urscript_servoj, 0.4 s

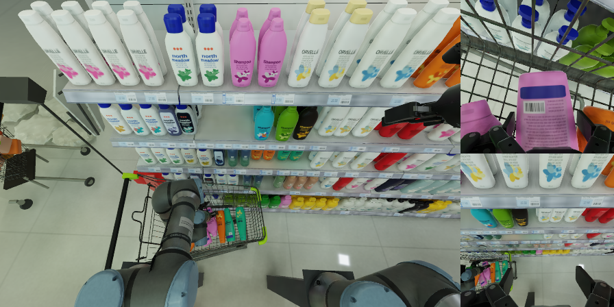R joints -73 -53 -113 -78 81 15, 371 -373 411, 47 -2 -88, 0 -100 2, 88. L joints -81 -215 -74 32 83 -15, 398 193 -685, 24 -10 -97, 35 -92 18, 87. Camera 68 2 755, 52 4 -85, 4 -100 -2
servoj([-1.2687, -0.9296, -1.9667, -1.3547, 1.4121, 0.2587]) # right
rq_move(0) # right
servoj([-1.4217, -3.7517, -1.2896, 0.5517, 1.4433, -0.2562]) # left
rq_move(1) # left

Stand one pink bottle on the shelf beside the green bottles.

servoj([-1.4241, -3.7408, -1.3008, 0.5281, 1.4358, -0.2497]) # left
